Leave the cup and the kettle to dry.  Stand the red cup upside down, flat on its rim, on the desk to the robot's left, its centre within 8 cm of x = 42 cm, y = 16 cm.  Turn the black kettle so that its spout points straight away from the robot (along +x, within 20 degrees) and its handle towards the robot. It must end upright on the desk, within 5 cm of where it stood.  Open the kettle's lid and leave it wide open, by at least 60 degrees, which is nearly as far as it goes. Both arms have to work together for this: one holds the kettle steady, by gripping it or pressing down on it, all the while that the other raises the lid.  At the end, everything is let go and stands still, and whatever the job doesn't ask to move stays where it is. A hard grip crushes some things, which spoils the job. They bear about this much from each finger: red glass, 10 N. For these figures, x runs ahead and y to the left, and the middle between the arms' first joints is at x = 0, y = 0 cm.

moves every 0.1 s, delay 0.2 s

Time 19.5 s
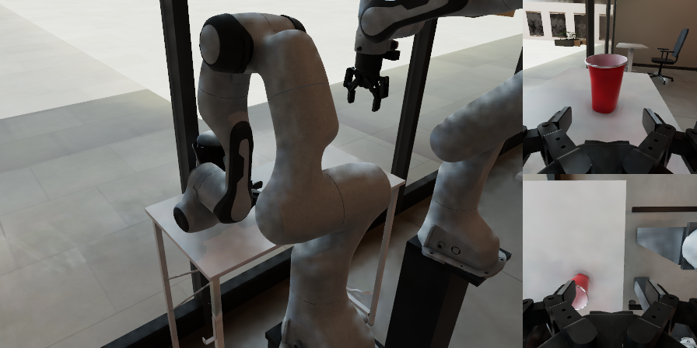C530 R573611543499600498561500421085e646528449 L510669521570516569571497429085e496545452

L510520522502498502500
L507518519502498503500
L505517517502498503500
L505516516502498503500
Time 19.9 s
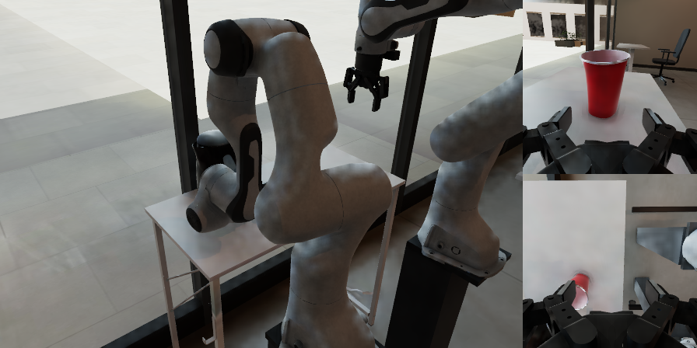C530 R573611543499600498561500421085e646528449 L515672526570515570571497429085e497548456

L505515516502499503500
L504515514501499503500
L504515514501499503500
L504515515501498502500
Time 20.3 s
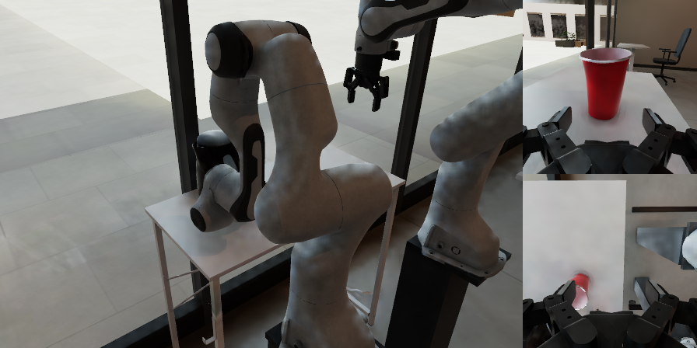C530 R573611543499600498561500421085e646528449 L516673528570516569571497429085e497549457

L503514514501498502500
L502514512501498502500
L500513510501498502500
L499512509501498502500
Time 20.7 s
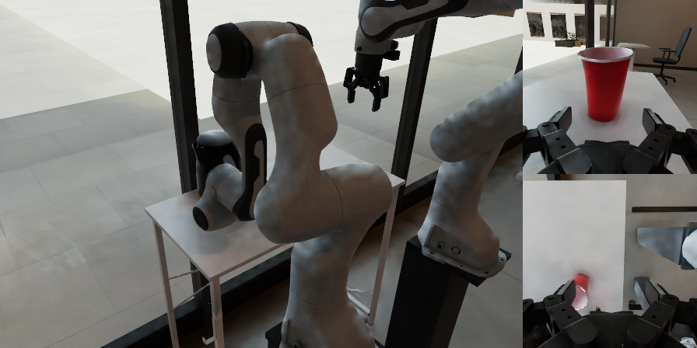C530 R573611543499600498561500421085e646528449 L518673529570516570571497429085e498549458

L499512509502498502500
L499512509502498502500
L500511507
L500509505
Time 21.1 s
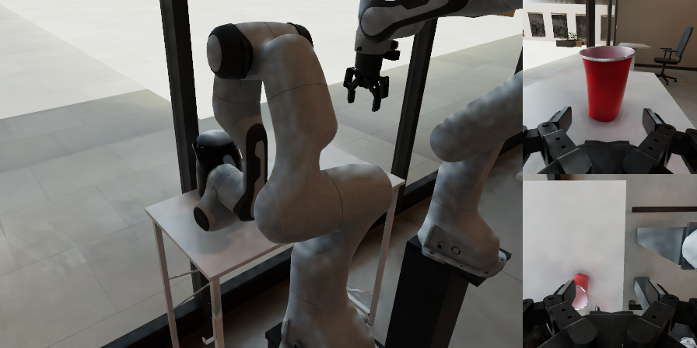C530 R573611543499600498561500421085e646528449 L517674531569516571572498430085e498550458

L499505502
L498501501
L498497500
L498496499
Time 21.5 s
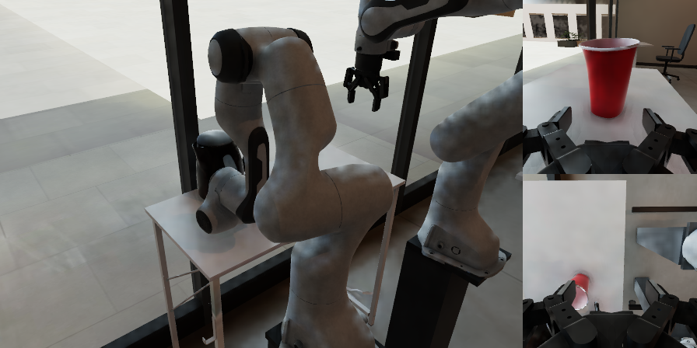C530 R573611543499600498561500421085e646528449 L518677532569516571572500430085e498552460

L500495499
L501495499
L501496499
L501496499
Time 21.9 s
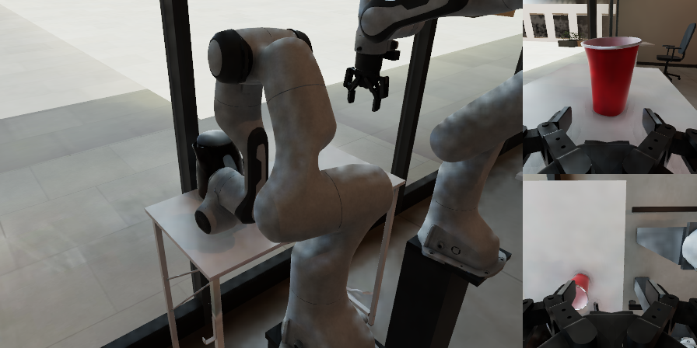C530 R573611543499600498561500421085e646528449 L517677532569516571572500431085e498553461

L501497498
L501497498
L501497498
L500497498
L500498498
L501498498
L501499498
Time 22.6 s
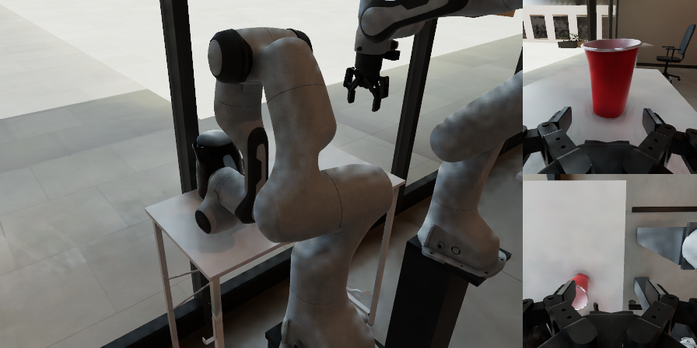C530 R573611543499600498561500421085e646528449 L517677532569515571572500431085e498552461

L501499498
hold
hold
hold
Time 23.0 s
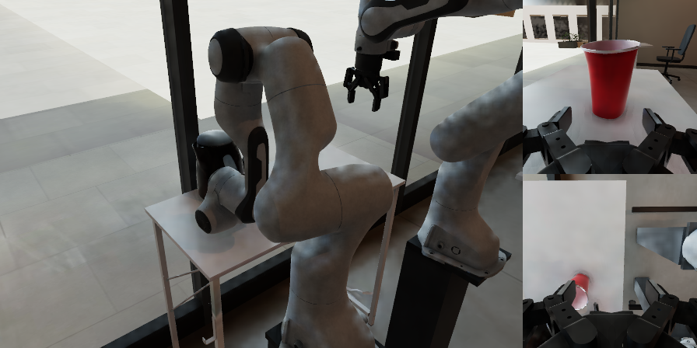C530 R573611543499600498561500421085e646528449 L517676532569515571572500431085e498552460

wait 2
L503502503
L506503506
L514504514
L520506522
L524508527
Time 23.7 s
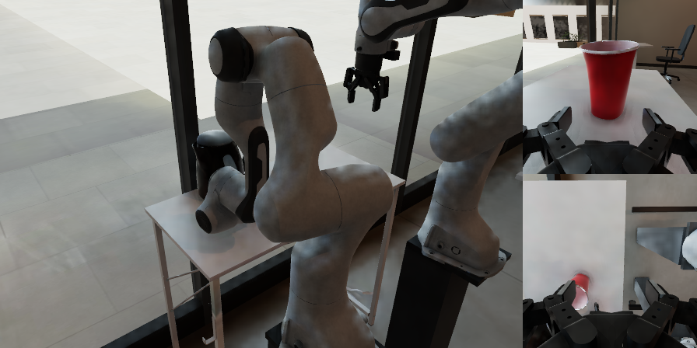C530 R573611543499600498561500421085e646528449 L519676532569515571572500430085e499552460

L525509530
L521509528
L517509526
L513510524
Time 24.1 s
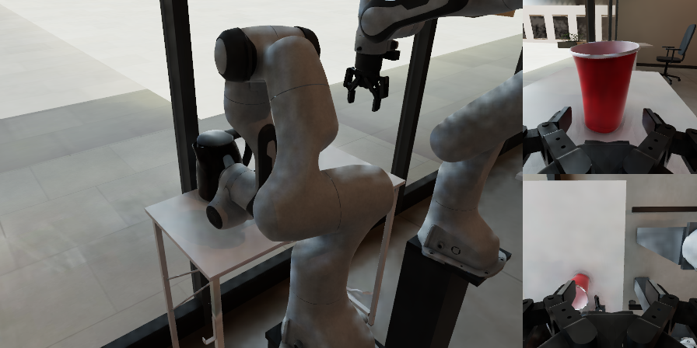C530 R573611543499600498561500421085e646528449 L526676538569516571572500430085e502552462

L510511522
L508511519
L507512518
L506512517
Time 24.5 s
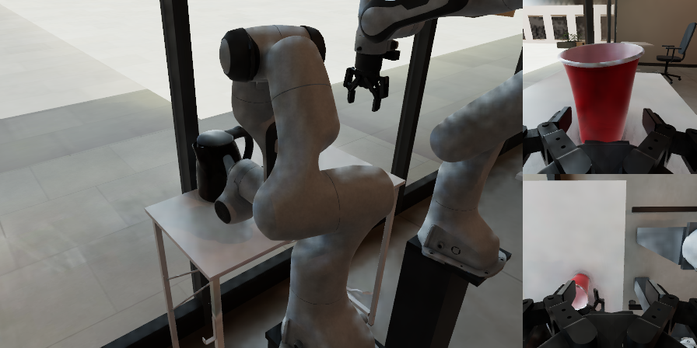C530 R573611543499600498561500421085e646528449 L530675542569516571571502430085e504552463

L506512517
L506512517
L506512517
L505512516
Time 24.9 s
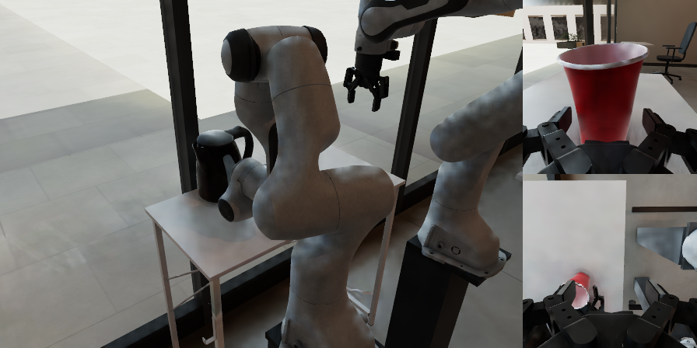C530 R573611543499600498561500421085e646528449 L532676544569516571571502430085e505552463

L504511514
L502511513
L500511511
L500511511
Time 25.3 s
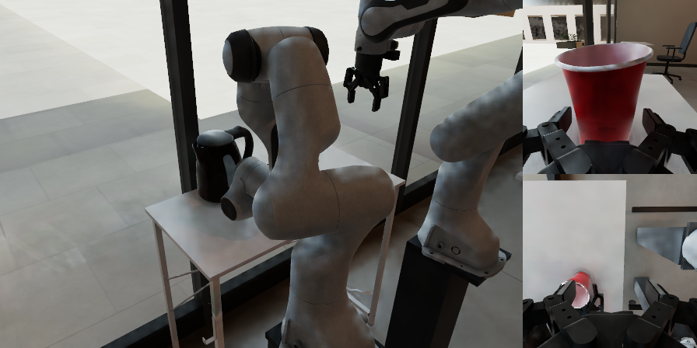C530 R573611543499600498561500421085e646528449 L534676545569516571571502430085e506553464

L500511511
L500511511
L500510509
L500508507
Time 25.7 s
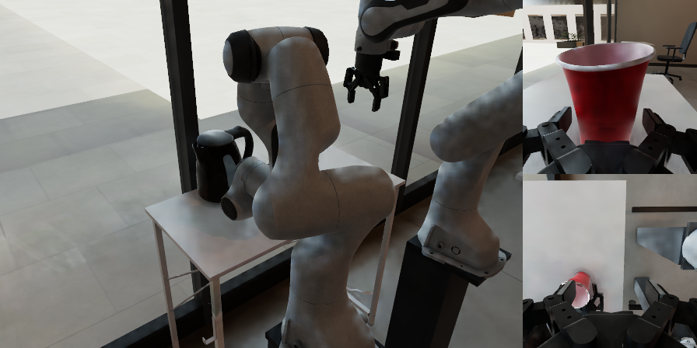C530 R573611543499600498561500421085e646528449 L534676546569516571572501430085e506554464

L499505503
L498501501
L498498500
L498496499
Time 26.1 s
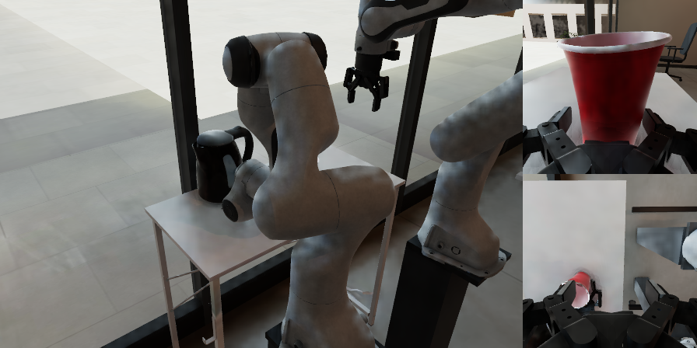C530 R573611543499600498561500421085e646528449 L534680548569516571572500430085e505556466

L498496499
L499496498
L499496498
L500496498
L500496498
L501496498
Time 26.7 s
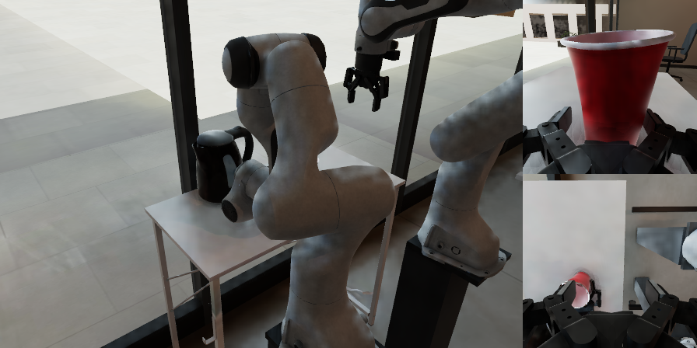C530 R573611543499600498561500421085e646528449 L533679548569516571572500431085e505556466

L501496498
L501497498
L501498497
L501499496
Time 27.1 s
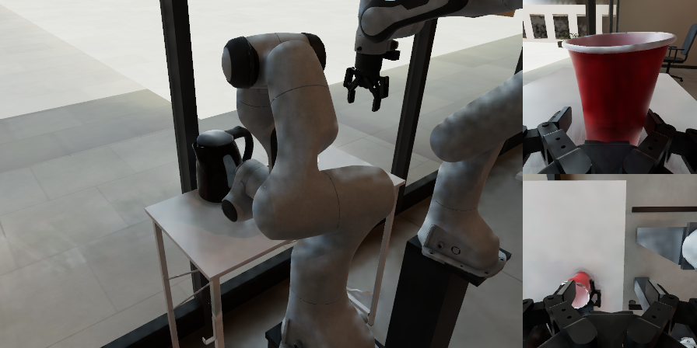C530 R573611543499600498561500421085e646528449 L534679549569515571572500431085e505556466

L501500496
L500500497
hold
hold
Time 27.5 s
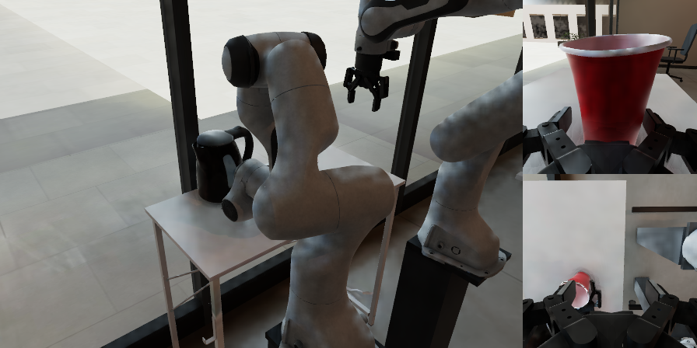C530 R573611543499600498561500421085e646528449 L534678548569516571572500431085e505556466

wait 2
L503501501
L505501501
L506501501
L507501501
L505501501500500501489
L503502501500500501489
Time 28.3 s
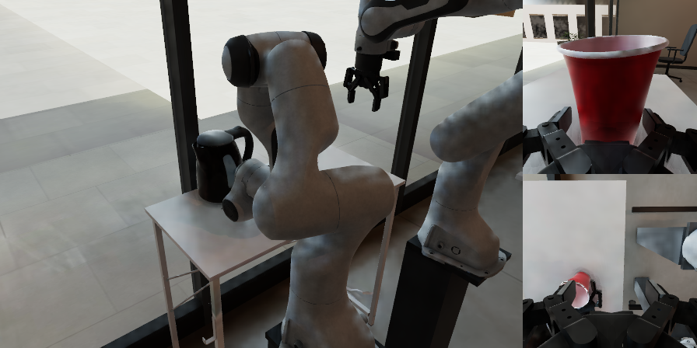C530 R573611543499600498561500421085e646528449 L535678548569515571572499430085e505555466

L502502501500500501490
L502501501
L502501501
L502501501
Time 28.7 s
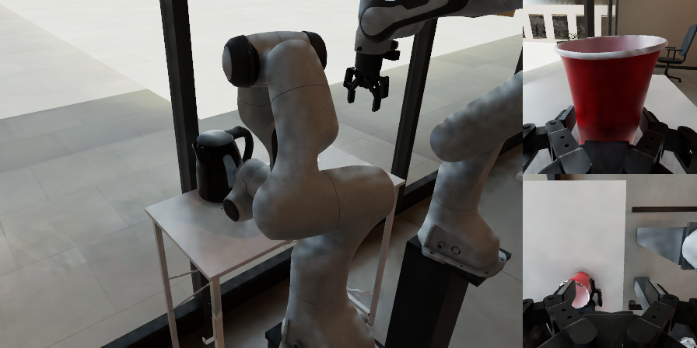C530 R573611543499600498561500421085e646528449 L535678548569516571572499430074e505555466

L502501501
hold
hold
hold
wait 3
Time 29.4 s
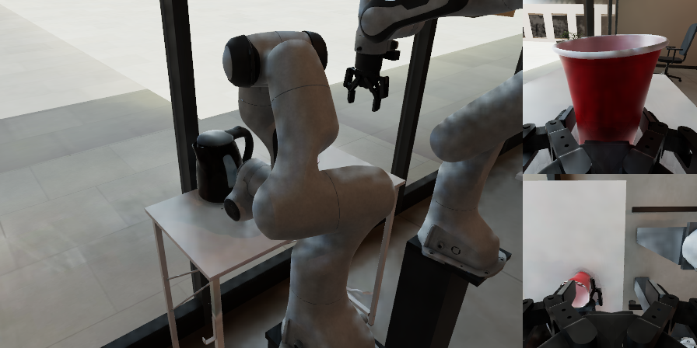C530 R573611543499600498561500421085e646528449 L536678548569516571572499430074e506555466

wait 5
L499498500
L499496500
L500490500
L500484500
L501476499
L501471498
